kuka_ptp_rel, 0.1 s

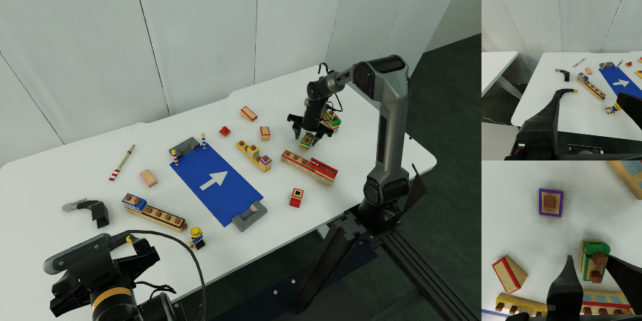R joints -7 116 -65 -1 40 51, 352 -357 27, 2 0 -100, -85 -53 -2, 58. L joints 0 0 -28 6 63 -3, 112 329 288, 86 9 -51, 8 -100 -4, 100. Camera -179 207 804, 55 -30 -78, -48 -88 0

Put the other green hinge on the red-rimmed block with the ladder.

R: PTP_REL {A1 0.03, A2 0.03, A3 -0.03, A4 -0.01, A5 0.01, A6 0.08}
R: GRIP(18.4)
